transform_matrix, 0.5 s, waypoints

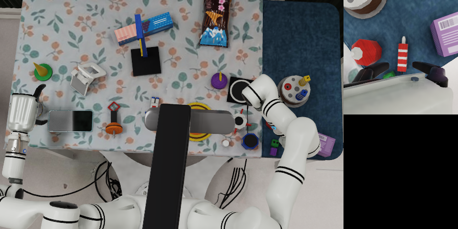R 287 -416 62, 31 -4 -95, -59 -79 -16, 37, tips -3 73 130, -2 132 137, -12 91 82, -30 90 78, -49 95 76. L 350 408 132, 44 -40 -80, 88 1 48, 105, tips 14 36 132, 14 156 141, 22 87 83, 39 88 76, 57 95 71. Camera 70 -19 1449, 20 1 -98, 5 -100 0
right matrix: 0.743 -0.590 0.315 0.287 -0.611 -0.791 -0.040 -0.416 0.272 -0.162 -0.948 0.062; gripper: 0.037; thumb: -0.003 0.073 0.130; index: -0.002 0.132 0.137; middle: -0.012 0.091 0.082; ring: -0.030 0.090 0.078; little: -0.049 0.095 0.076
left matrix: 0.185 0.880 0.438 0.350 0.914 0.010 -0.405 0.408 -0.360 0.476 -0.802 0.132; gripper: 0.105; thumb: 0.014 0.036 0.132; index: 0.014 0.156 0.141; middle: 0.022 0.087 0.083; ring: 0.039 0.088 0.076; little: 0.057 0.095 0.071

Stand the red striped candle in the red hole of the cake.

right matrix: 0.741 -0.600 0.302 0.296 -0.618 -0.785 -0.042 -0.417 0.263 -0.156 -0.952 0.007; gripper: 0.035; thumb: -0.003 0.072 0.130
